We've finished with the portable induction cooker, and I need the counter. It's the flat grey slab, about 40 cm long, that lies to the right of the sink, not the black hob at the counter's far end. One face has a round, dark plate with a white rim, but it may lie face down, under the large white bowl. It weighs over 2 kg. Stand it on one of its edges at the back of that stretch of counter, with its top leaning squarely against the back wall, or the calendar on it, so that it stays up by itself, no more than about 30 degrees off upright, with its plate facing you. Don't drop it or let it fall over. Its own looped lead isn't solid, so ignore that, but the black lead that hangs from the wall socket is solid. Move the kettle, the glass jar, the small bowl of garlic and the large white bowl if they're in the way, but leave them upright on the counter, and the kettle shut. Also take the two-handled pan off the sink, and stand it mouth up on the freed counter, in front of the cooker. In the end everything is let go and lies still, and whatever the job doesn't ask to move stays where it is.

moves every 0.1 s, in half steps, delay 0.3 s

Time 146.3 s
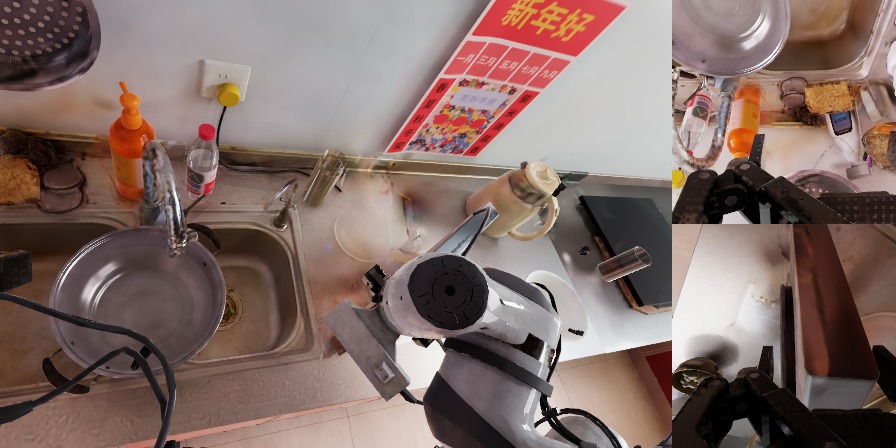C554 R583652310531590529432500573072e651546223 L447610290488586549403500477088e492570145

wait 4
R518492514495500505500
R537484530490500510500
R560478549484500517500
R565480552482498521500
R569488561481498523500
R571494565481500523500
R568500567479500522500
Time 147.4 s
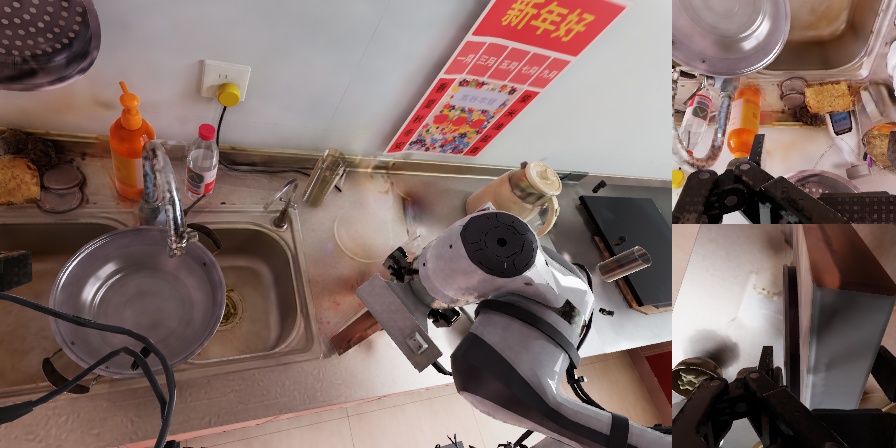C554 R592648318524595521432501573072e654547222 L447610290488586549403500477088e492570145

R564502568480498520500
R546500554485498515500e480488537
R532500535489500512500e482490529
R512500513495500507500
R505500503
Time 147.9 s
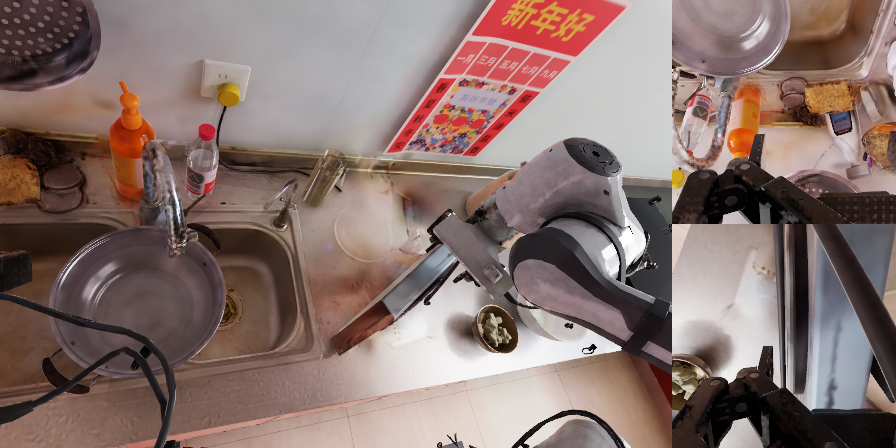C554 R611647335504600503432501573072e657547227 L447610290488586549403500477088e492570145

R496500497
R495500497
hold
hold
hold
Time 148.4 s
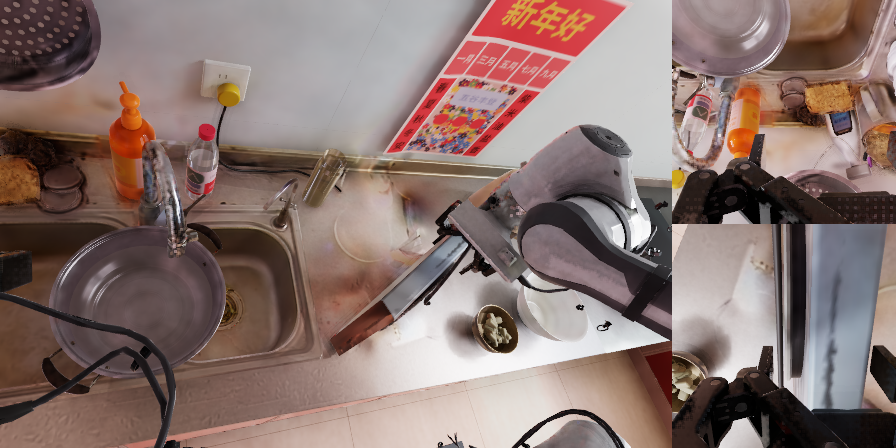C554 R614647338500600500432500573072e655546230 L447610290488586549403500477088e492570145

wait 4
R500518500
R500534500
R502542502
R501534504
R501518504500500498460
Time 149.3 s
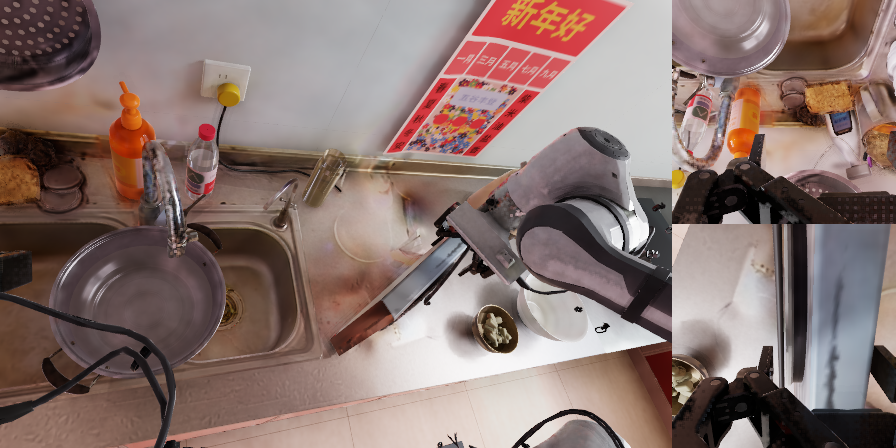C554 R614649337500600499432500573072e655546231 L447610290488586549403500477088e492570145

R501508504500498498460
R501502504500500500460
R502502500500500500460
R504504501500500500460
R504504501500500500460
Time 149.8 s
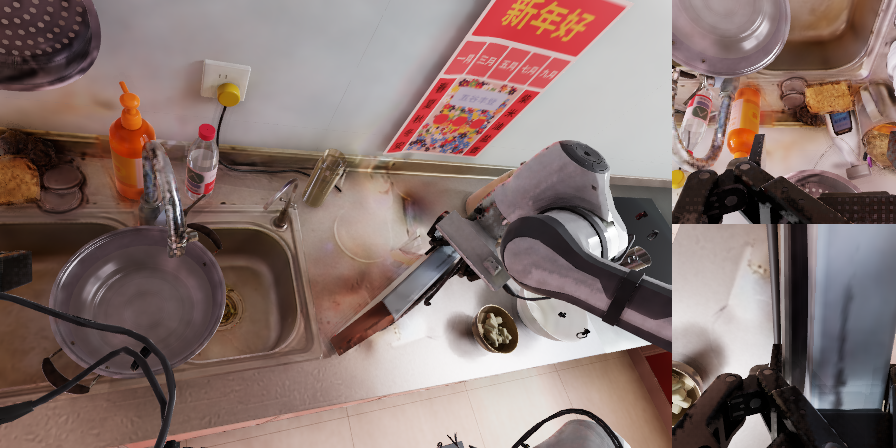C554 R613655338500600500432500573057e653546233 L447610290488586549403500477088e492570145

R504504501500500500460
R504504501
R504504501
R504504501
R504504501
R504504501
R504504501
R504504501
R504498501
R504490501
R505478505
R504466509
R507462528502506500490
R507460544504508501490
